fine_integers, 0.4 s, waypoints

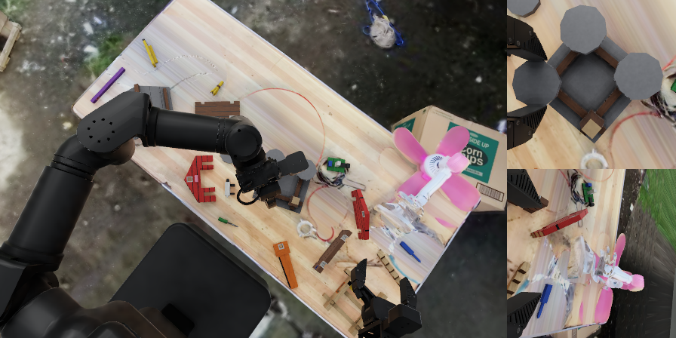R 473 -354 131, 76 19 -61, 23 -97 -2, 108. L 442 27 74, 1 -1 -100, -51 -86 1, 63. Camera 342 -12 985, 14 11 -98, 62 -78 0
47325,-35389,13145,-27042,-3082,-13177,10780,44186,2726,7372,30207,-8255,159,6327

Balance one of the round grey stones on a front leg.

47325,-35389,13145,-27041,-3082,-13177,10780,44102,2624,6954,30198,-8276,133,2272
